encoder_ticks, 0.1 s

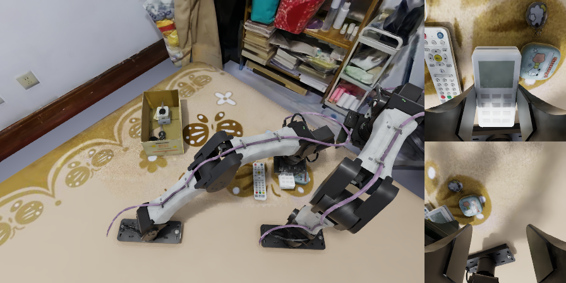R joints -39 80 79 -67 -8 -12, 226 -390 213, 37 -13 -92, -43 -90 -5, 71. L joints -66 136 125 -67 -14 -65, 208 -223 79, 31 -8 -95, -2 -100 8, 49. Camera -188 31 846, 55 1 -83, 4 -100 1
1608,2954,2943,1282,1958,1917,71,1292,3600,3465,1290,1884,1311,49

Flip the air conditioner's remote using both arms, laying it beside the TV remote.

1604,2954,2958,1287,1975,1905,72,1293,3614,3490,1233,1847,1307,5
